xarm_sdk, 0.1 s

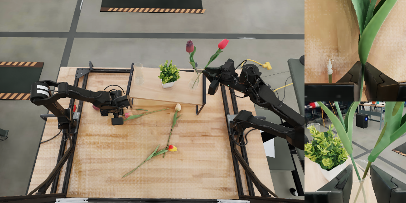R 178 -233 302, 57 79 -21, 80 -59 -5, 20. L 100 185 19, 28 -15 -95, 96 8 27, 3. Camera -310 14 1014, 42 -1 -91, 1 -100 1
right.set_servo_cartesian([178.2, -233.2, 302.0, -167.6, -77.5, 41.4])
right.set_gripper_position(210)
left.set_servo_cartesian([100.1, 184.6, 18.9, 164.1, 9.8, 92.2])
left.set_gripper_position(34)

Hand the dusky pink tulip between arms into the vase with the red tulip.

right.set_servo_cartesian([150.7, -267.4, 307.4, -170.2, -76.3, 44.4])
right.set_gripper_position(331)
left.set_servo_cartesian([100.2, 184.6, 19.0, 164.0, 9.9, 92.1])
left.set_gripper_position(0)
